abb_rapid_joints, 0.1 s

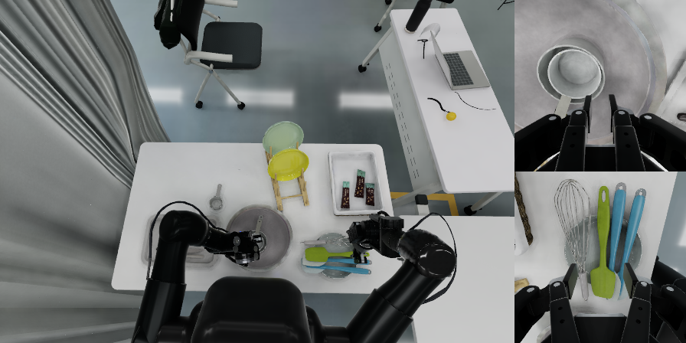R joints 108 -39 -67 94 -126 4 27, 289 -341 158, 0 0 -100, -100 -4 0, 60. L joints -98 -4 35 -94 -8 22 33, 310 54 108, 25 0 -97, -20 98 -5, 20. Camera 75 -9 1268, 41 2 -91, 4 -100 -1
T_ROB_R: MoveAbsJ [107.5,-38.7,-66.8,93.6,-126.0,4.4,27.1], vmax, fine, tool0;
T_ROB_R: g_MoveTo 59.7;
T_ROB_L: MoveAbsJ [-98.0,-4.1,35.4,-94.1,-8.2,21.7,33.1], vmax, fine, tool0;
T_ROB_L: g_MoveTo 20.3;

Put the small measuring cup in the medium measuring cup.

T_ROB_R: g_MoveTo 59.9;
T_ROB_L: MoveAbsJ [-97.5,2.4,36.1,-88.9,-11.3,17.9,34.2], vmax, fine, tool0;
T_ROB_L: g_MoveTo 33.8;
